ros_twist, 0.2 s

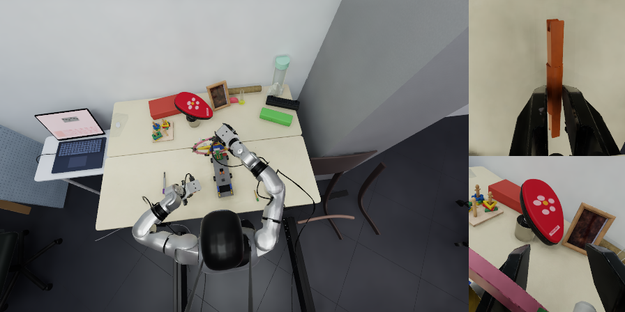R 479 -5 259, 83 50 -25, 56 -77 31, 47. L 246 171 64, 16 -21 -96, -94 -32 -8, 12. Camera 45 -41 994, 38 -2 -93, -9 -100 -2

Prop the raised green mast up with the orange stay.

right_twist: {linear: {x: 0.000, y: 0.000, z: 0.000}, angular: {x: 0.00, y: 0.00, z: 0.00}}
right_gripper: {position: 0.046}
left_twist: {linear: {x: 0.058, y: -0.065, z: 0.044}, angular: {x: -0.48, y: -0.47, z: 0.11}}
left_gripper: {position: 0.000}
